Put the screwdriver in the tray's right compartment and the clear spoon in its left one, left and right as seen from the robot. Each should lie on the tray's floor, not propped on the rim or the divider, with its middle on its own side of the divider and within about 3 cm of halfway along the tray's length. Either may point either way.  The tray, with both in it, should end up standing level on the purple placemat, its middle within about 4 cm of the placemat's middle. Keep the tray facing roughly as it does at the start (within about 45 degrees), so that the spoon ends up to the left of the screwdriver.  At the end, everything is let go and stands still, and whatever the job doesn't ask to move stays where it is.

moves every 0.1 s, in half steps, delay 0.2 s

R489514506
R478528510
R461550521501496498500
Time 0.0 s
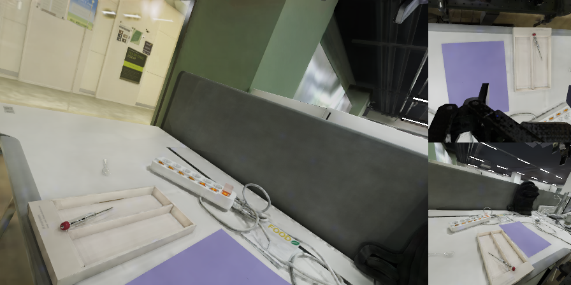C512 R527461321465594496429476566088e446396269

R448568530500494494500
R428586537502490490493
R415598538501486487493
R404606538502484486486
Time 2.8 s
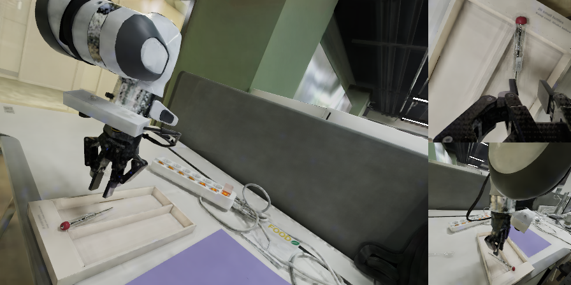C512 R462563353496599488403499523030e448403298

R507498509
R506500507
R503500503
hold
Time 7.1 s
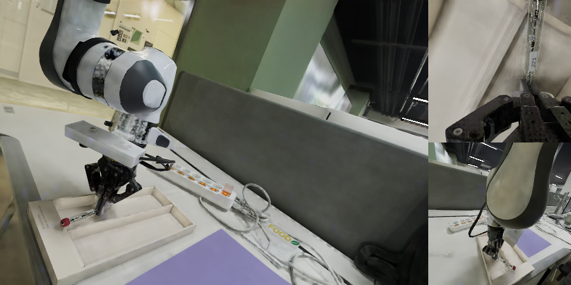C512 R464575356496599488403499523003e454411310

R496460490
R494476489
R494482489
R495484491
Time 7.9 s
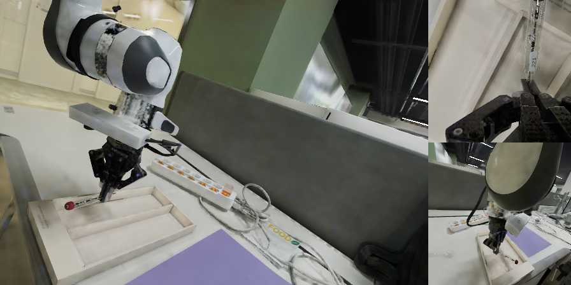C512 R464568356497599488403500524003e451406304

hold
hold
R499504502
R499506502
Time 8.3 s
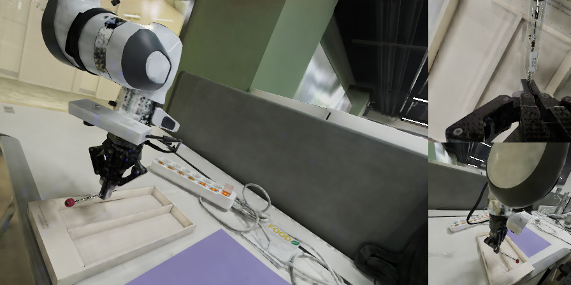C512 R464567355497599489403500524003e451405302

R499506502
R499506502
R499506502
R499504502
R499504502
R519504501503508497497
R539502501506516496497
R562500502512530492497
R576500504517540490497
R582500501522548490497
R583500498522550490497
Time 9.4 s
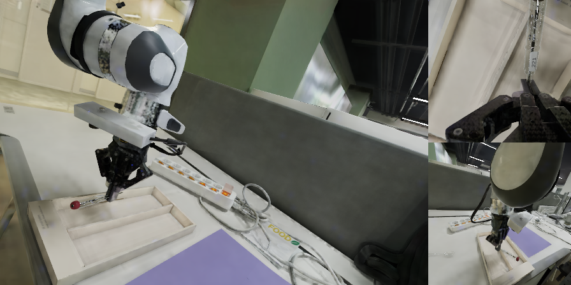C512 R469567356498600491405501530003e451405302

R583500498522552490497
R581498497522552490497
R570518499516540492497
R556532500513528495497
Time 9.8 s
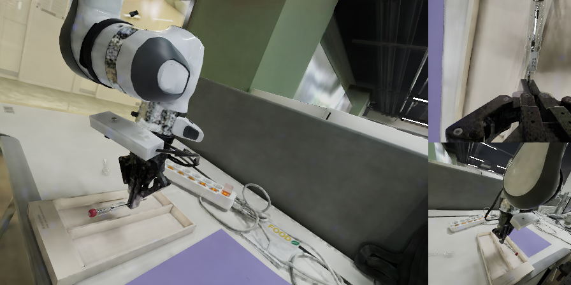C512 R481566355502600501414501551003e454406302

R543544501509520495497
R535546504506514496497
R527536507505512498497
R519532512505508498497
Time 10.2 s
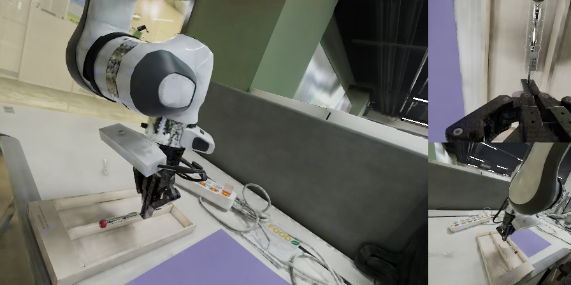C512 R489569354505600506421501561003e458408304

R516526513505508498497
R512524512503506499497
R511524511503506499497
R511524511503506499497
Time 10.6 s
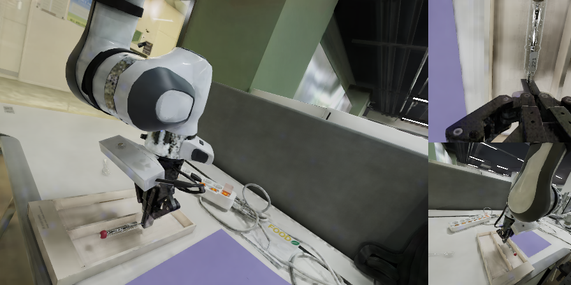C512 R490574354506600506422501562003e460411308

R511524511505506498497
R511522511505506498497
R511518511505506498497
R511512511503506499497
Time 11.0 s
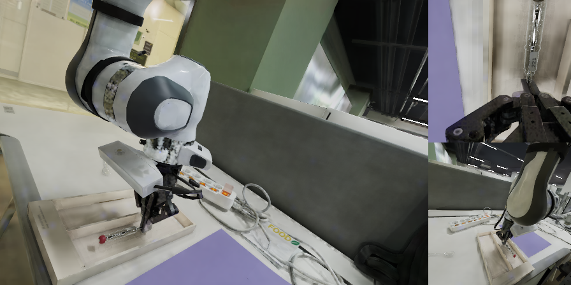C512 R490577354505600506422501562003e462413311

R511506511503506499497
R511502511503506499497
R510502508503506499497
R508502508503506499497
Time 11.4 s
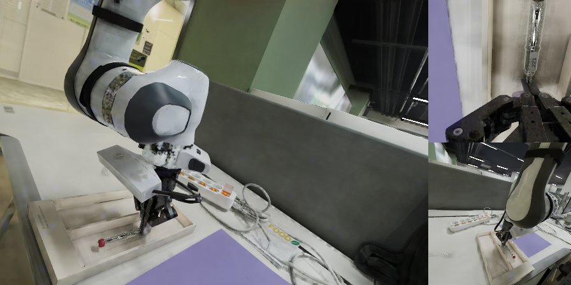C512 R490578354506600506422501562003e463414312

R508502506503506499497
R507502505
R506502502
hold
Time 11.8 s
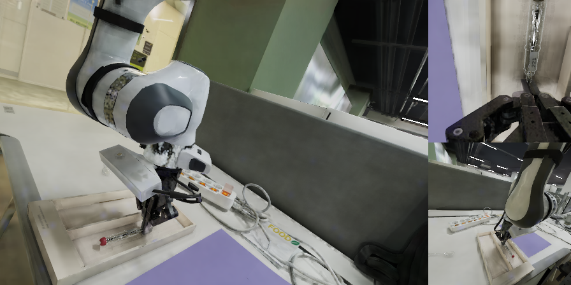C512 R491578355506600507423500564003e463415312

hold
hold
hold
hold
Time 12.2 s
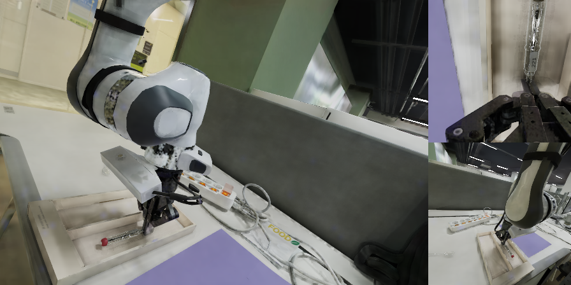C512 R492579355506600507424500565003e463415313

R498498499500498500521
R498496499500498500521
R498496499500498500520
R498496499500498500510
R498496499
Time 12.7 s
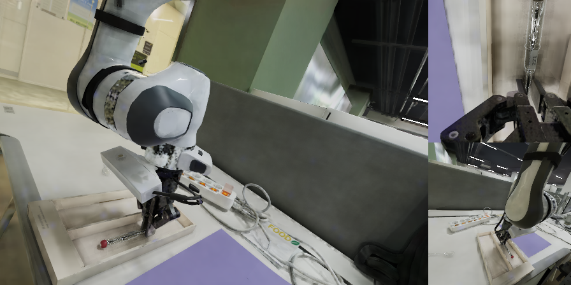C512 R492579355506600507424500565019e463415313

R498496499
R498496499
R499496497
R499496497
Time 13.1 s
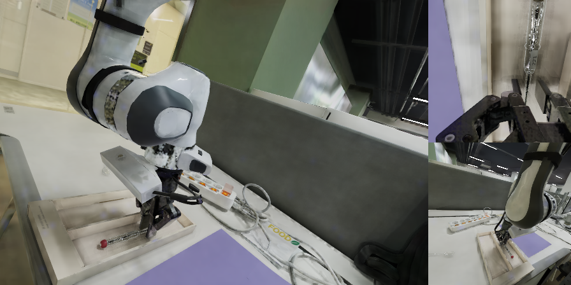C512 R492579355506600507424500564024e463415313

R499496497
R499496497
R499496497
R499496497
R499496497
R499498497
hold
R499480497
R498462499
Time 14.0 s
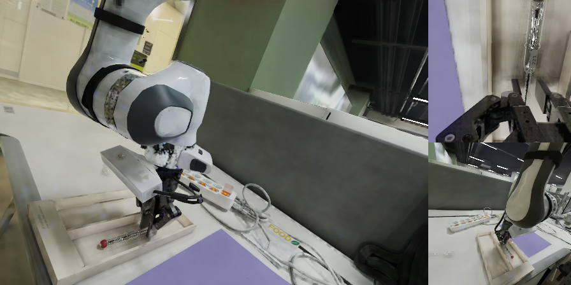C512 R492578355506600507423500564024e463415312

R494430504
R488404508497496501500
R462414534497482501500
R437432558496468500500
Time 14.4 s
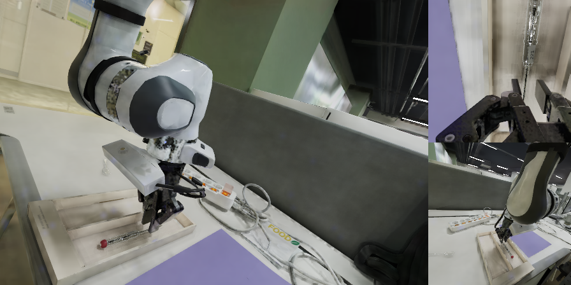C512 R492574356507599508423500564024e461412309

R418464572495456502500
R412490581493448501500
R417504585493444501500
R426510589493444501500
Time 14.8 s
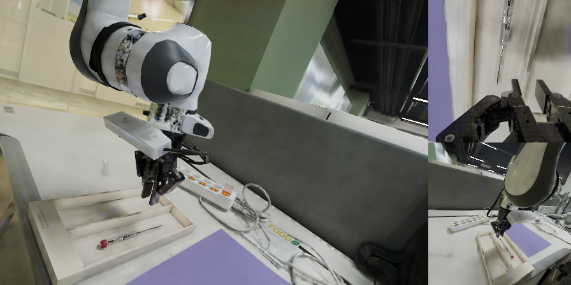C512 R484563363506599508415501553024e454406302

R429516592493444501505
R429520594491444501505
R428524596490444502505
R425526597490444502500
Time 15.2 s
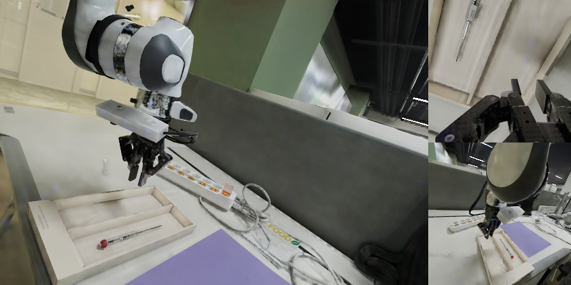C512 R472561375504600507403502525029e451406305

R424526599492442503500
R422528600492442503500
R422528600492442503500
R420528599492444503500
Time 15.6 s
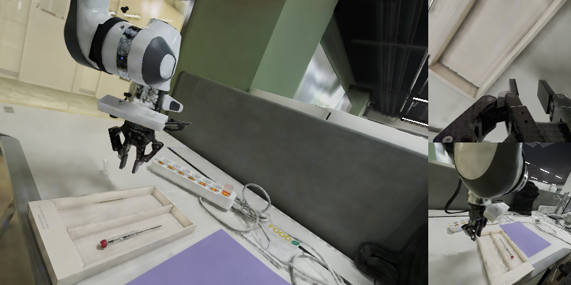C512 R463561385503600506400503501030e450409309

R420528599492444503500
R417528600490444502500
R415528599490446502500
R415528601492448503500
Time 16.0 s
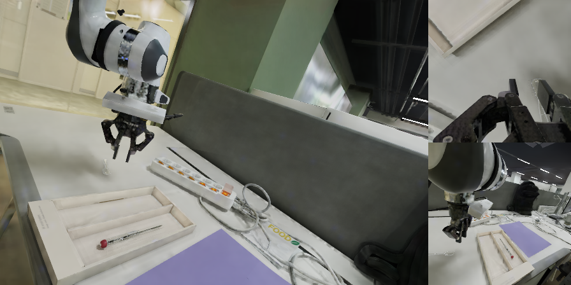C512 R453562397502600504403503474030e450413315

R421530591494460504500
R430530579494472504500
R450530557495484502500
R465530537495490502500
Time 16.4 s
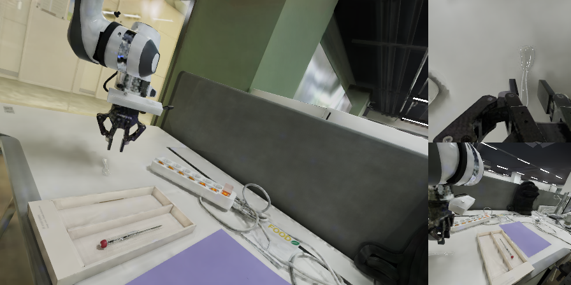C512 R443562409501600502412502453030e449418321

R476526522497494503500
R480524516497496503500
R482522512497496503500
R482520512497496503500
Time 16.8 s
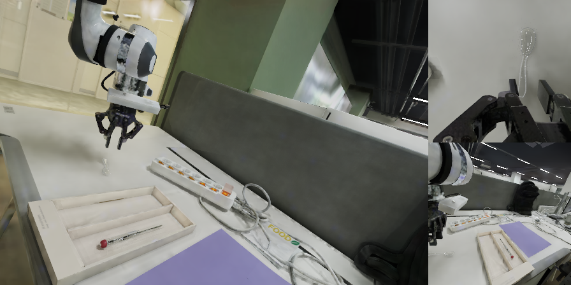C512 R440563413501600501413502450030e449421324

R483520510
R485516509
R491510505
R497502503
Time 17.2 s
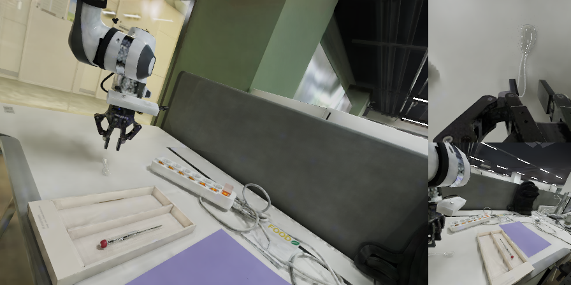C512 R439565414501600500414501449030e449422326

hold
R501494498
R500494496
R500496494
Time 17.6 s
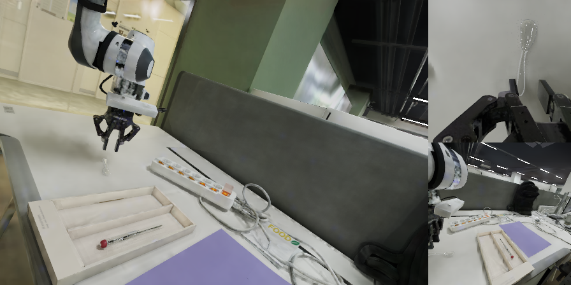C512 R438566415500600500415500448030e449424327

R500496494
R500496494
R502496494
R502496494
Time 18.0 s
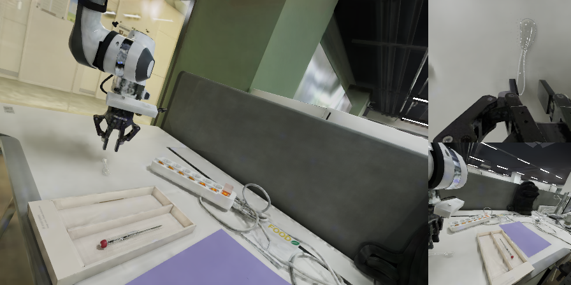C512 R437566415500600500414500448030e449424327

R502496494
R502510490
R504526486
R502542486
R501552492
R497556501
R496556505
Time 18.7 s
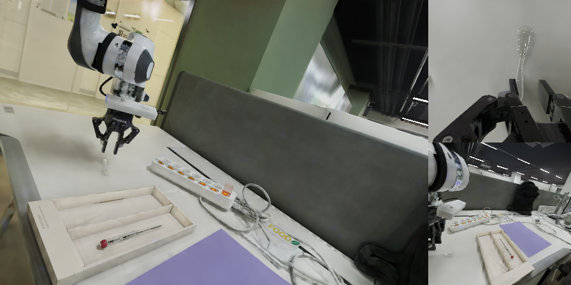C512 R438568413500600498414499449030e449424328

R496546509
R497540512
R498536514
R499534517
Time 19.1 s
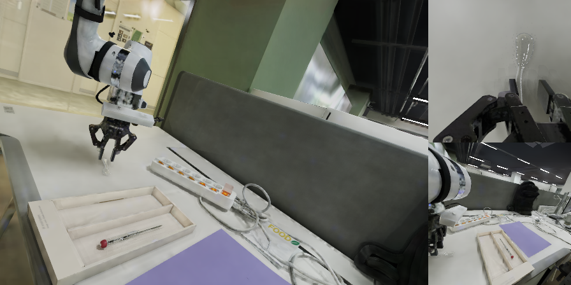C512 R438574411499600498414498449030e448427329

R499536517
R499536519
R499534519
R500528522
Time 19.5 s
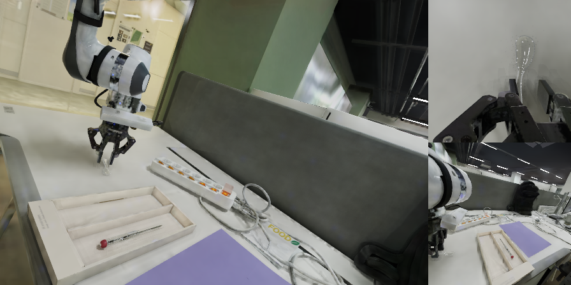C512 R438576410499600498414498449030e448428330

R500524522
R500520522505498498500
R500518522505498498500
R500518522505498498500
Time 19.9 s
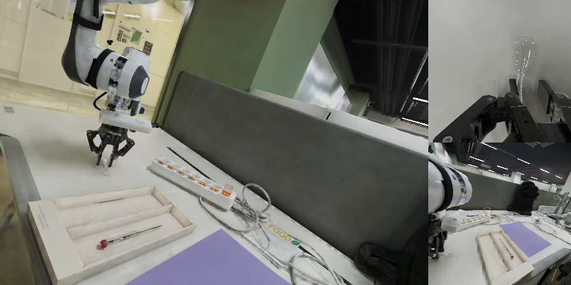C512 R438578410499600497414498449030e449429331

R500518522505498498500
R499518517
R499514513
R499508508
R500500500500500500500
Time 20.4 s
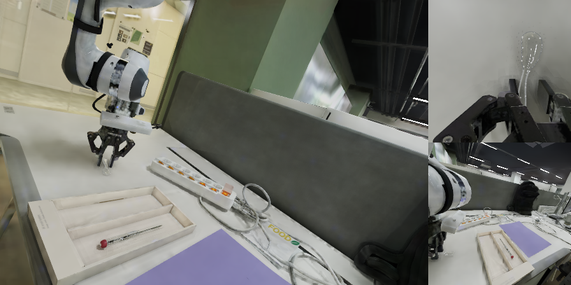C512 R438579412500600499415499447030e449430332

hold
hold
hold
R501500498500500500470
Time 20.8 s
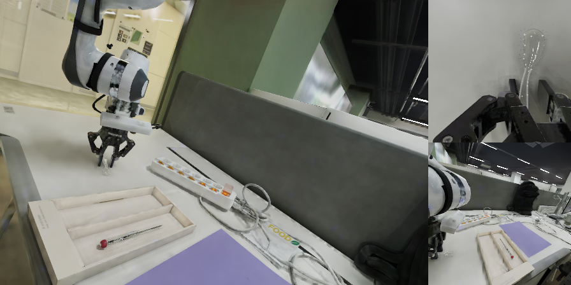C512 R438579413500600500415500447030e449431333

R499500497500500500470
R499500497500500500472
R502502496500500500482
R502502496500500500492
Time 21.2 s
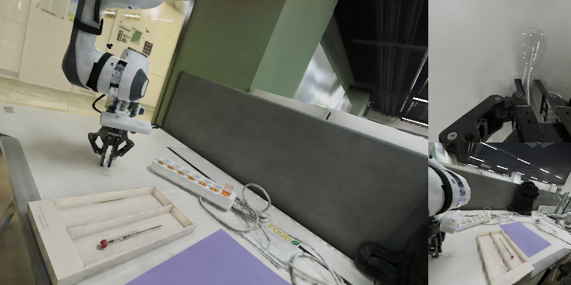C512 R438579413500600500415500447013e449431333

R502502496500500500493
R502502496500500500493
R502502496
R502502496
R502502496
R502502496
R502486496
R502472496
R502448496
R502422496
R502410494
R498406488
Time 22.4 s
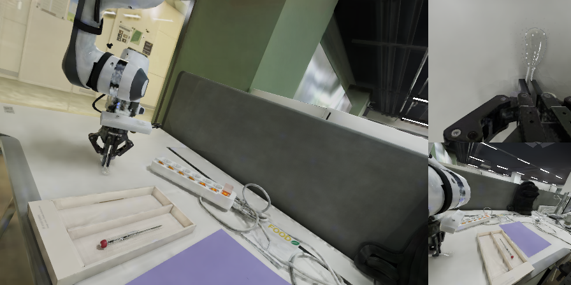C512 R438578413500600500415500447008e448430332

R494426482
R491446479495500502493
R490464478494500504493
R488474482494500504493
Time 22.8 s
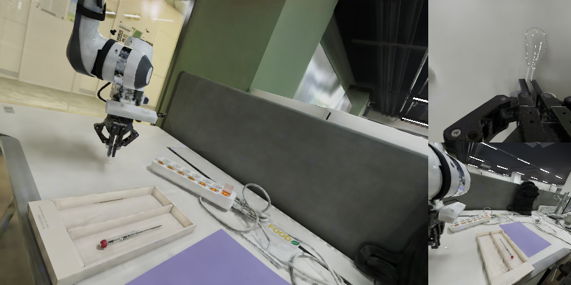C512 R439570415502600502415502447008e448426329

R489476485496502505493
R488474486496502505493
R492476488
R495480491
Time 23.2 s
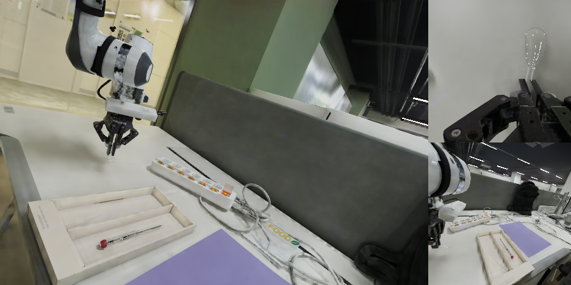C512 R439569414501600501415502447008e448424328

R498486495
R499496497
hold
R500506500
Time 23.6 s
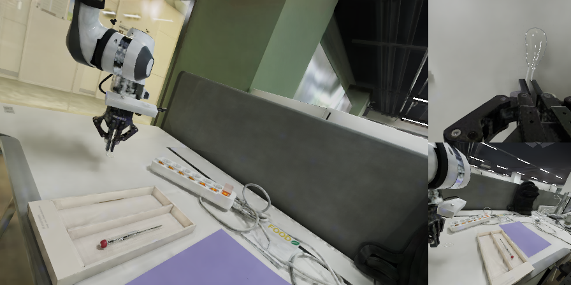C512 R438565412500600500415500448008e448422326

R501506503
R500504504
R500504504
R500504506
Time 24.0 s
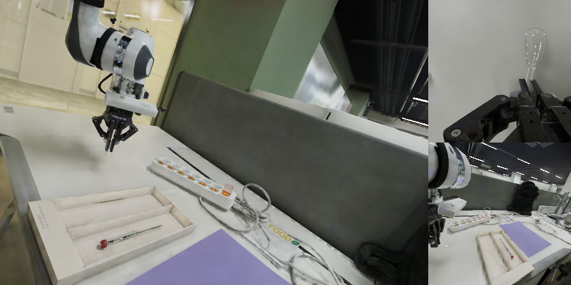C512 R438566412500600499415499448008e448422325

R500504506
R500504506
R500504506
R514504486500508500493
R526504468500516500493
R539502449500530500493
R546498437503544499493
R547490429503554497493
R544484425502558496493
R542480424502560496493
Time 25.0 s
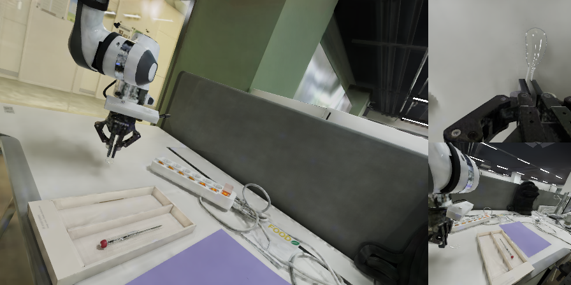C512 R443568407498600498409498459008e449421324

R541480426502560496493
R541480426502560496493
R544482425502562496493
R541482426502562496493
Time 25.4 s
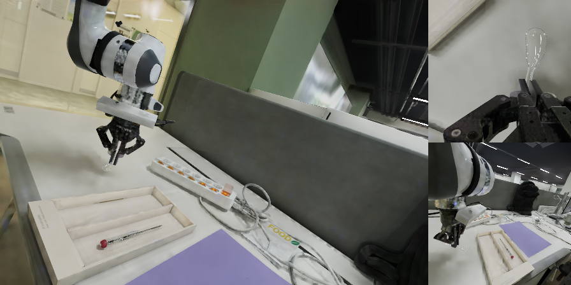C512 R449568397498600498401498485008e449417320

R541482426503562497493
R541482426503562497493
R541482426502560496493
R541482426502560496493
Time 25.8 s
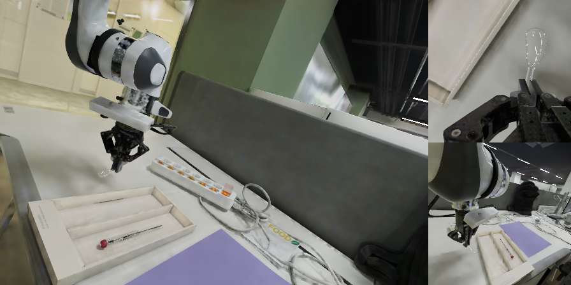C512 R457568387498600499402498517008e449413316

R541482428502560496493
R541482428502562496493
R541482428502562496493
R538500434503548497493
